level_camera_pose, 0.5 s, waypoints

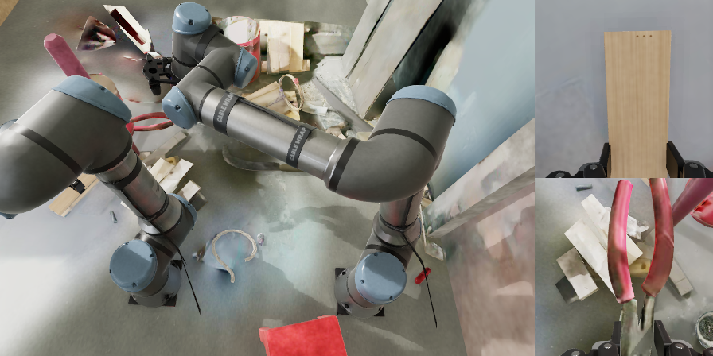R -227 707 594, -27 96 -1, -30 -7 95, 32. L -639 981 500, 0 100 0, -87 0 50, 48. Camera 1019, 2 87 48, 100 -2 0
R443677398473596499470493595032 L340745375500600500413500550048

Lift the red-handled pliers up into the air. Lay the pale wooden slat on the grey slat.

R443677398473596499470493595000 L340739375500600500413500550063
